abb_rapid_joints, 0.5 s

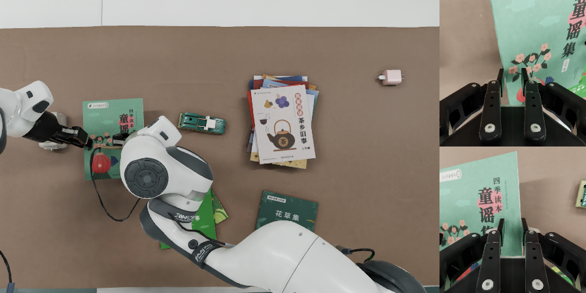R joints 35 46 18 -71 -26 141 66, 576 228 93, 36 29 -89, 0 -95 -31, 26. L joints -1 14 2 -108 -21 108 19, 553 378 99, -21 -35 -92, -5 -93 36, 26. Camera 455 11 861, 11 0 -99, -1 -100 0
T_ROB_R: MoveAbsJ [35.0,46.3,17.6,-71.3,-26.3,141.4,66.3], vmax, fine, tool0;
T_ROB_R: g_MoveTo 26.1;
T_ROB_L: MoveAbsJ [-0.9,14.4,1.6,-108.3,-20.9,107.9,18.6], vmax, fine, tool0;
T_ROB_L: g_MoveTo 26.1;

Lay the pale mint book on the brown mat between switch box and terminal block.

T_ROB_R: MoveAbsJ [32.8,54.7,21.3,-62.6,-24.2,145.2,58.0], vmax, fine, tool0;
T_ROB_R: g_MoveTo 26.5;
T_ROB_L: MoveAbsJ [-2.1,23.8,-0.4,-100.6,-25.9,109.9,16.2], vmax, fine, tool0;
